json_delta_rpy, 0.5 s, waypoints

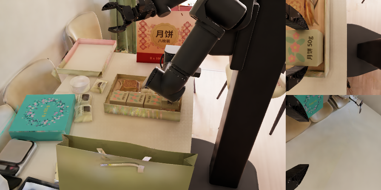R 530 -175 406, 82 58 1, 44 -63 65, 105. L 148 -17 76, 0 0 -100, -1 100 0, 86. Camera 81 1059 966, 15 -76 -63, -98 -19 0

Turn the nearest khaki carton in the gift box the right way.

{"right": {"position": {"x": -0.2, "y": 0.3, "z": 0.1}, "rotation": {"roll": 0.0, "pitch": 0.0, "yaw": -0.1}}, "left": {"position": {"x": 1.3, "y": -0.1, "z": -14.3}, "rotation": {"roll": 0.1, "pitch": 0.1, "yaw": 0.0}, "grip": 0.76}}
